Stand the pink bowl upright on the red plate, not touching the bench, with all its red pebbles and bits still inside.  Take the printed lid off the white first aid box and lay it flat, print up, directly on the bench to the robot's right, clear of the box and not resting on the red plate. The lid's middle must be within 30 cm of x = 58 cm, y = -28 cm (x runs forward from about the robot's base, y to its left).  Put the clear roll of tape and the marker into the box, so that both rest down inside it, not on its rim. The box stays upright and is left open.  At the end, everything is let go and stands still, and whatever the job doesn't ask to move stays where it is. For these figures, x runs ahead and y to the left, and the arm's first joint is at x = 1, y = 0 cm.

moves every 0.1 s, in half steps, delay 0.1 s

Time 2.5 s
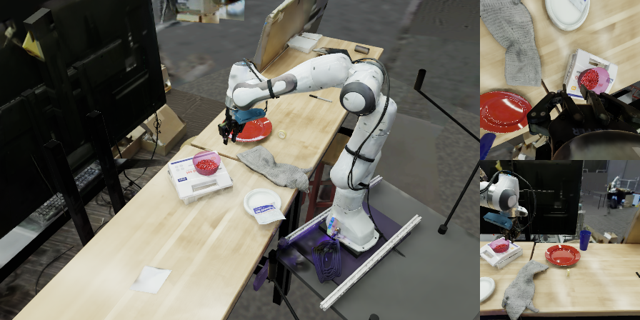C540 R484764588484598488425480437040e595668537

R452510492494504505500
R459510494496504504500
R462508494496504504500
R465508494496504504500
R466506493496504504500
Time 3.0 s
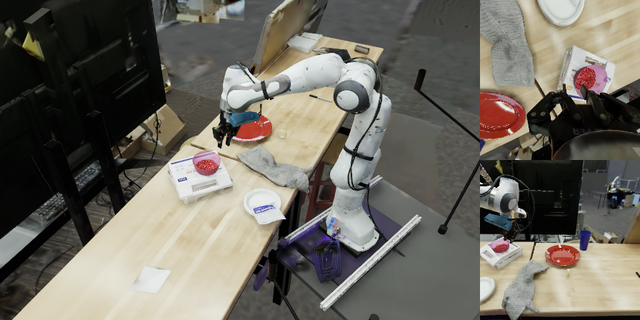C540 R478768586483597485426477437040e590668541

R468506494497502506500
R469506493
R471504494
R476500495
R480496496
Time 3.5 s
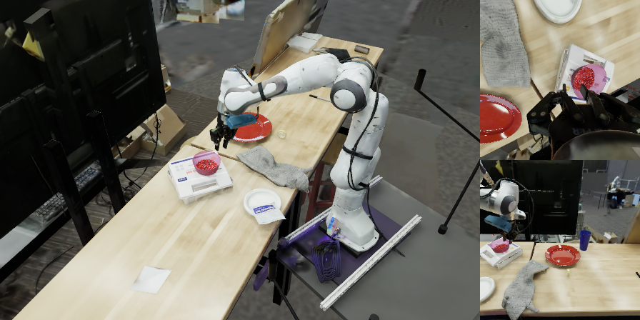C540 R475770586482597484426476437040e588669542

R483492499
R484492501
R486492499
R487494498
R490498498
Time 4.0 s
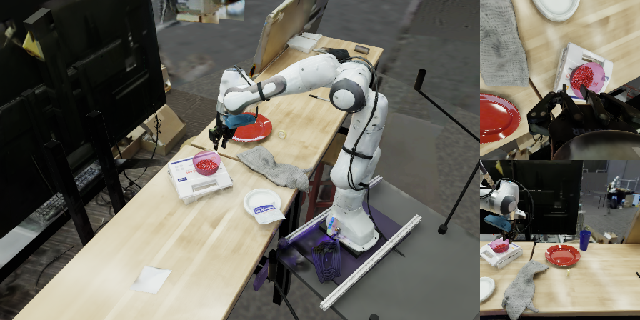C540 R474769585481597484426475437040e587669543

R496500498
hold
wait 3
R499520496
R496540493
R495558488
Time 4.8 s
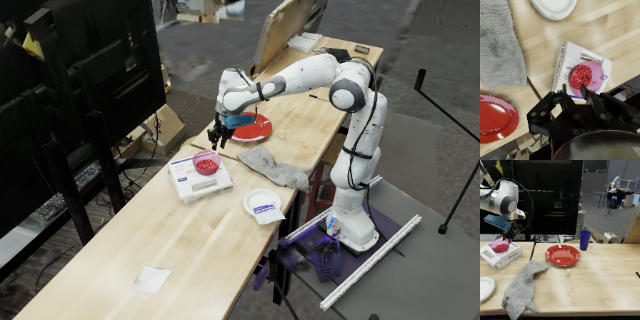C540 R472770585480597484426474438040e586669543

R495570486
R496564487
R499552490
R502536493
R503526494
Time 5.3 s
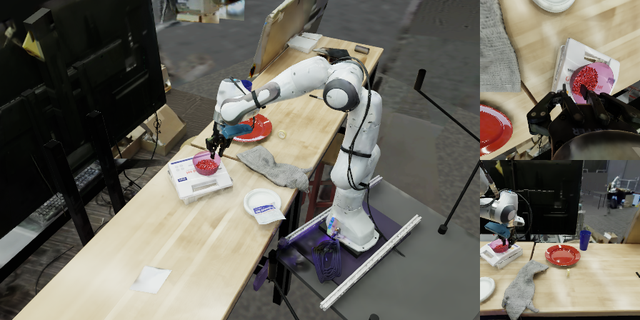C540 R470781583480597483426474438040e582671546

R506516495
R507508496
R509504495500500500460
R510504496500500500460
R510504496500500500463
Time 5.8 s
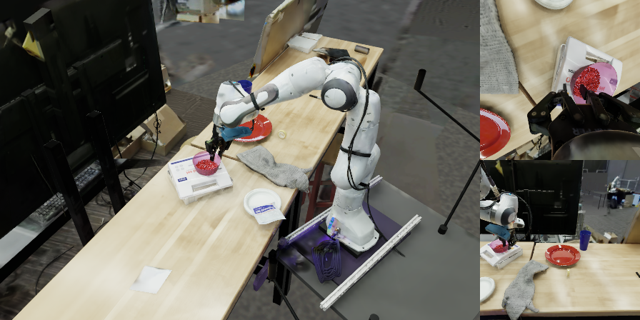C540 R469783583480597483426474438033e581671547

R510504496501500499472
R509502498501500499481
R507500499501500499490
R504498499
R504498499
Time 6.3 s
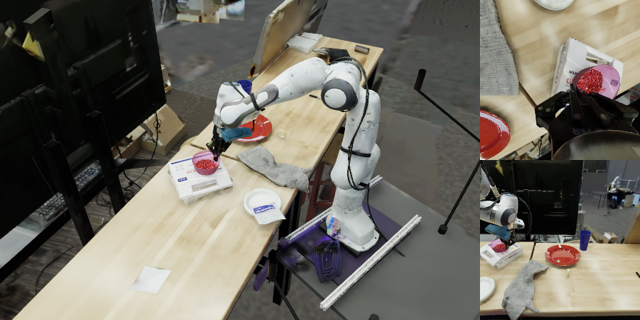C540 R470784583480597483425474439004e581671547

R504498499
R504498499
R506498500
R504496502
R503496503
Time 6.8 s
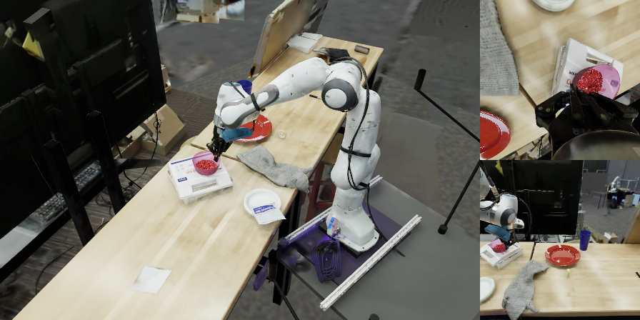C540 R470784582480597483425474439004e581671547

R500476503
R500454503
R501434501
R503420500
R503438500
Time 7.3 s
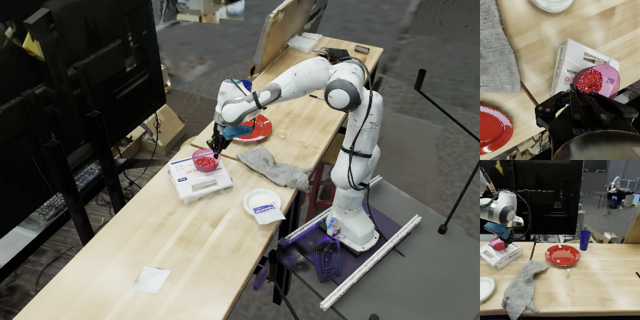C540 R470778583479597485425474439004e583670545

R503460503
R503484503
R503496506496498496497
R503498506496498496497
R503498506496498496497
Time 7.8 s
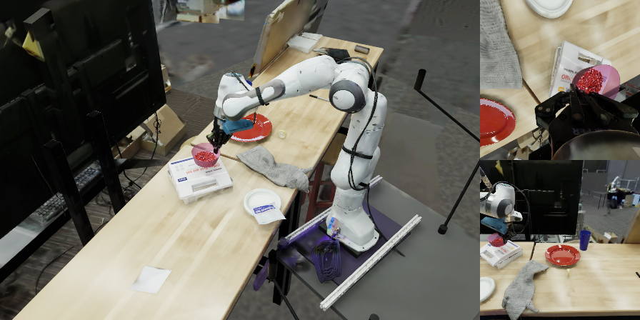C540 R471772582479597485425474439004e586669543

R498498507
R495498507
R494500505
R494504503
R496504501
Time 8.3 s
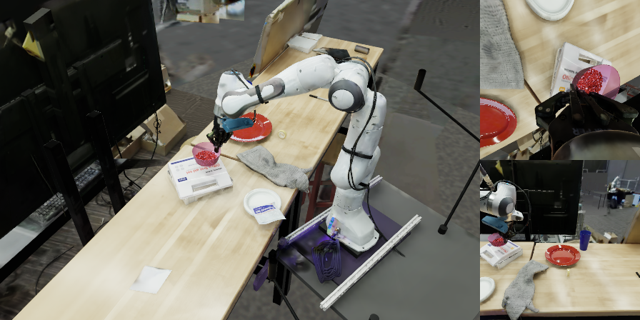C540 R471771583480597484425475439004e586670543

R497504500
hold
hold
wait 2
R509490516
R517484533
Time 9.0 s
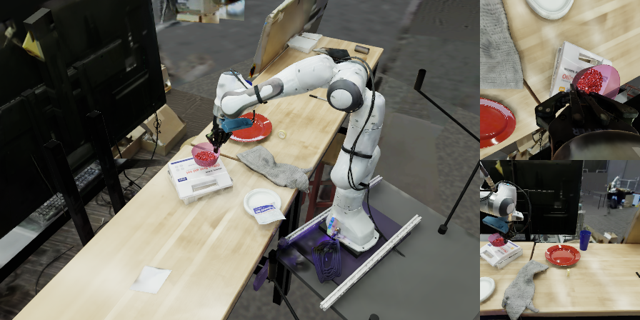C540 R471772583481597483425474439004e585670544

R530484559
R540488577
R544494584
R546500586
R543504583
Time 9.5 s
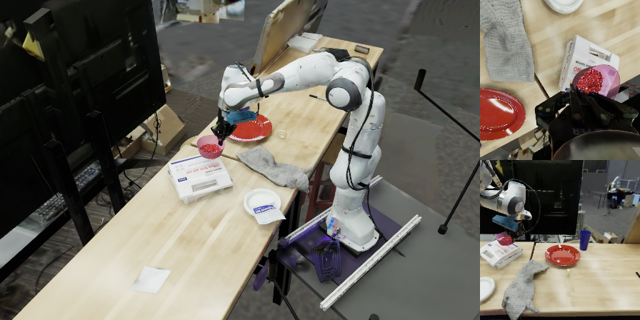C540 R476771595480597484425475439004e586670546

R539508581
R536512581
R536514581
R536516584
R536516584
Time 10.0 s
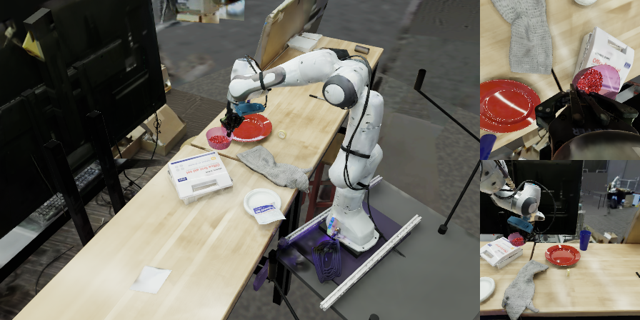C540 R485772612480597484425475439004e586671550

R534516585
R533518584
R533518584
R532520585
R532522585500500497497
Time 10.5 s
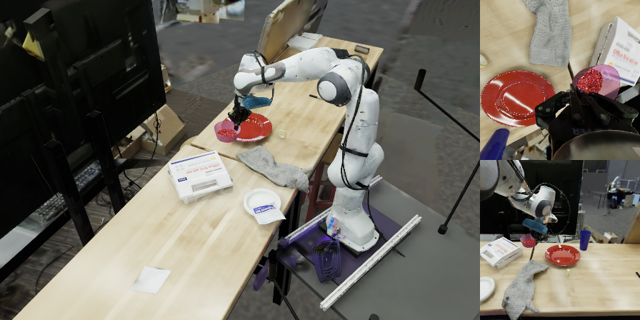C540 R493775628480597484425475439004e584673556

R533522586
R532524585
R532524585
R532526585
R530526586
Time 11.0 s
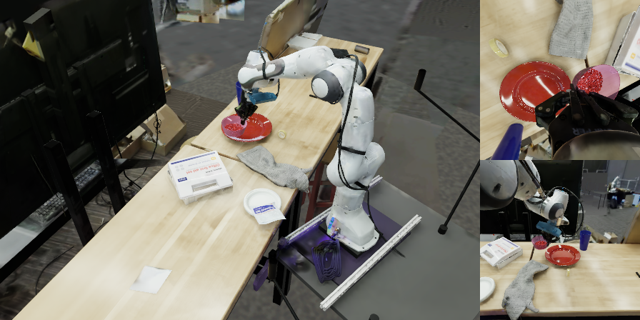C540 R500779644481597485425476439004e582676564

R530528586
R530530586
R530532586
R530534586
R529540585
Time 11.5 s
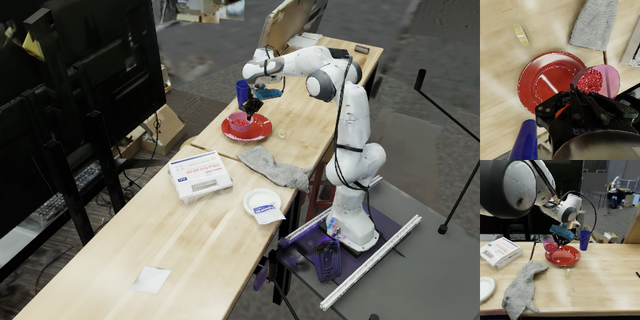C540 R508784660481597485425476439004e580681573

R525542580
R516532559
R509534549
R505534538
R504534534
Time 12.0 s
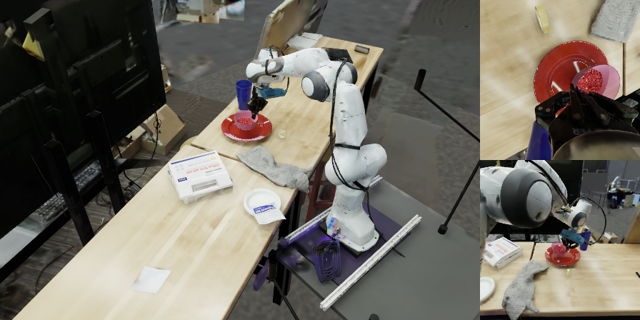C540 R514791672482597484425476439004e579687582

R503526527
R501526518
R497524511
R495524507
R494518505
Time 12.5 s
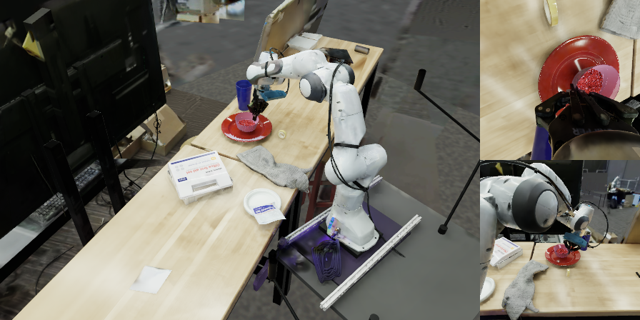C540 R515796675482597483425476439004e578690586

R494518505
R494518508
R494520508
R492522510
R492518510
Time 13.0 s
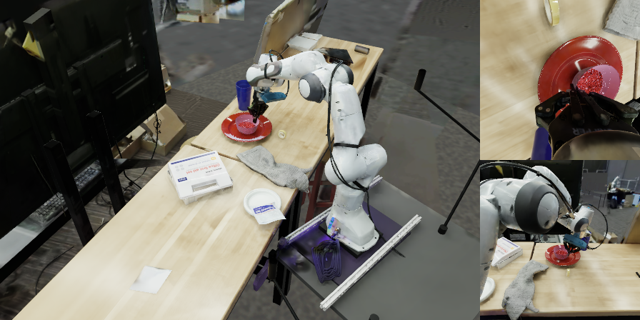C540 R515799675483597482425475439004e577692587

R491512511506500503497
R491508511506500503497
R491504511506500503497
R491504511506500503497
R491504511506502503497
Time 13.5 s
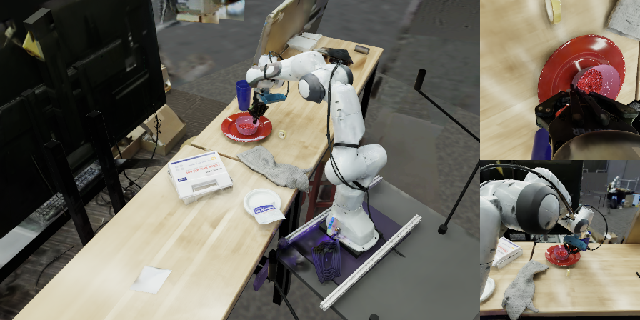C540 R515800675483597482425476438004e577692587

R493504507
R493504501
R494502497
R496502496
R497500494
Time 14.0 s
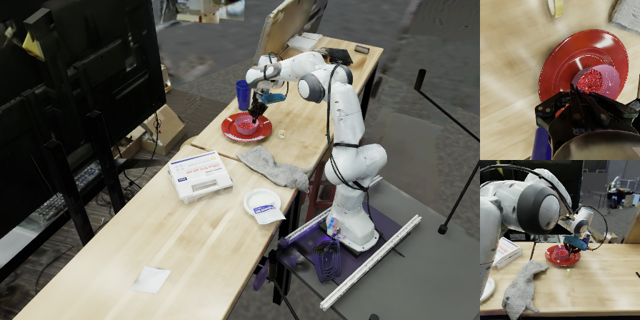C540 R515801677482597484425476438004e577693587

R500500494
R500500494
R500500494
R500500494
R500500494
R502500496
R502500496
R502500496
R502500496
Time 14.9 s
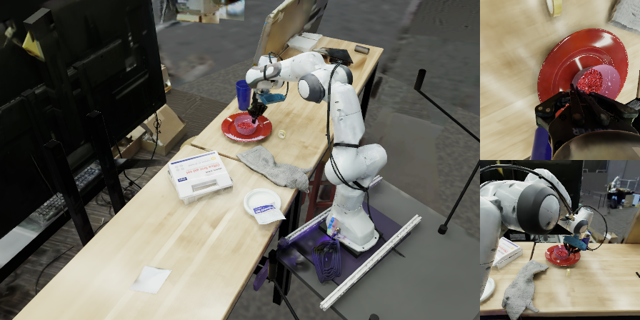C540 R514801677481597485425476438004e577692587

R502500496
hold
hold
hold
hold
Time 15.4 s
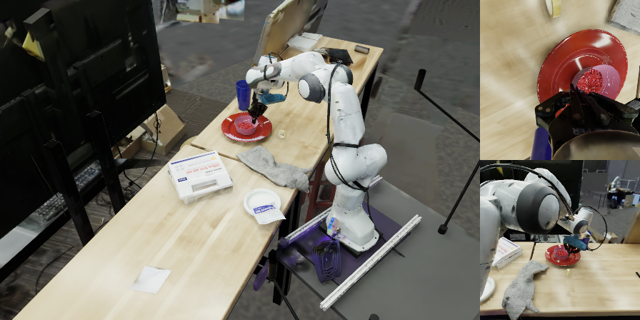C540 R514801676481597484425476439004e577692587

hold
R501500501500500500527
R501500501500500500527
R501500501500500500525
R500496503500500500516
R500494506500500500508
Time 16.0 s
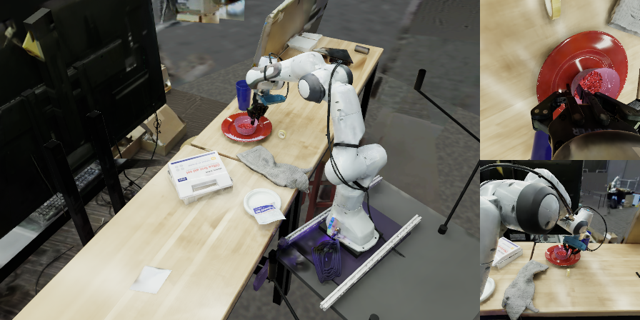C540 R515802675482597484425476439027e577692587

R500494506
R500494506
R500496506
R498496504
R500498503
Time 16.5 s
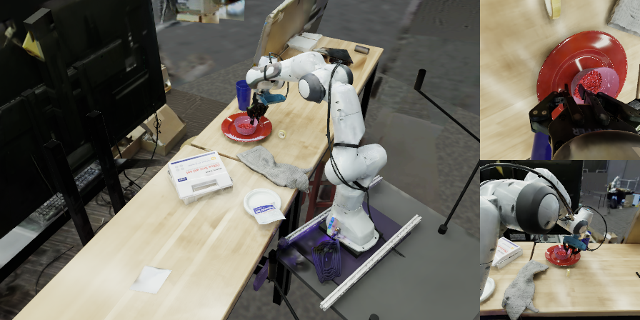C540 R514801676481597484425476439031e577692587

hold
hold
R506480503
R510458508
R507442496500496500500
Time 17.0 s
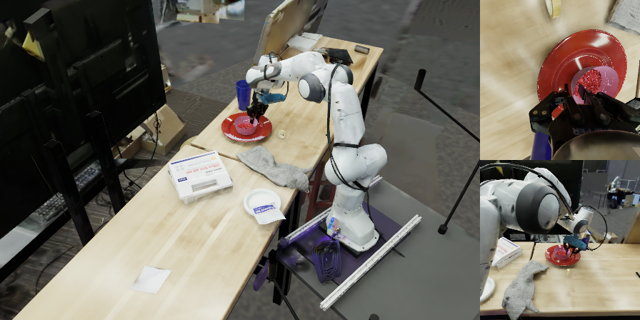C540 R514800676481597485425476438031e577692586

R506432483
R494442452500490497500
R483456428502484496500
R474472407503480494500
R474482394503478494500
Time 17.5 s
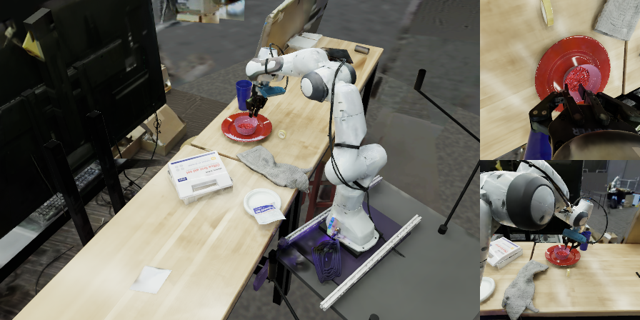C540 R512789673481597485428475436031e578688582

R476486391504476496500
R479486394507476496500
R480486399510474496500
R480488401511472498500
R479488403511470498500
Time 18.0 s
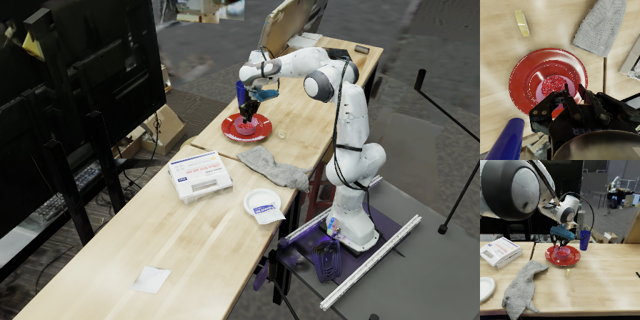C540 R504785655485597482436477427031e579681573

R480490404511470498500
R480490407513470499500
R479492408513468499500
R479492408513468499500
R479492408513468499500
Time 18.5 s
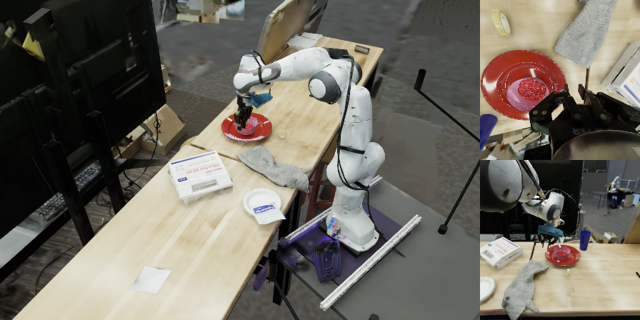C540 R497783637489598483449480416031e580677565

R477492410513466499500
R477492410513466499500
R476494411513466499500
R475494414514466501500
R475494414514466501500
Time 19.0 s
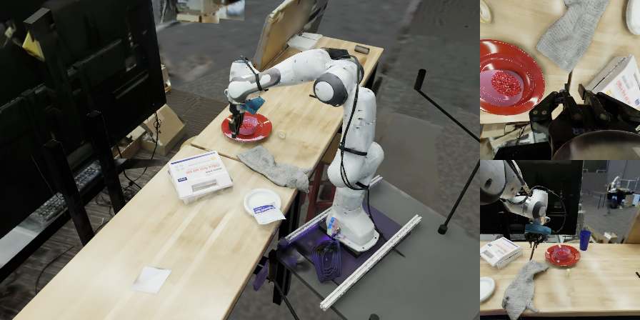C540 R490780620492599485466483408031e581674557

R474494415514466501500
R474496415514464501500
R474496415514464501500
R473496417513466502500
R473496417511466500500
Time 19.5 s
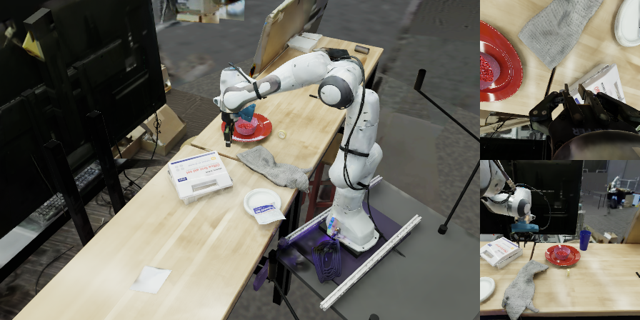C540 R483779602496599488484487402031e582672551

R471498418511466500500
R471498418511466500500
R471500418511466500500
R471500418513468502500
R470500419513468502500
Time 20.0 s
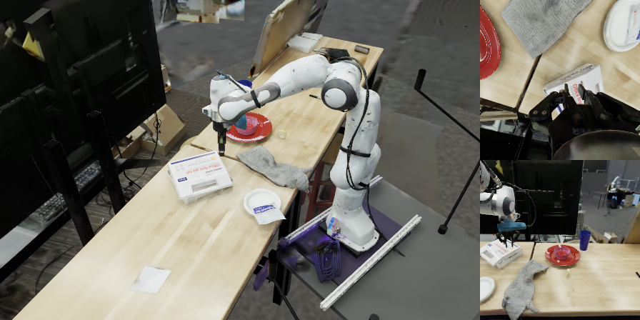C540 R476778585498600491503491400031e581671547

R470502419513468502500
R467504419511470500500
R464504419510472502500
R461508419510474502500
R458512422508476503500
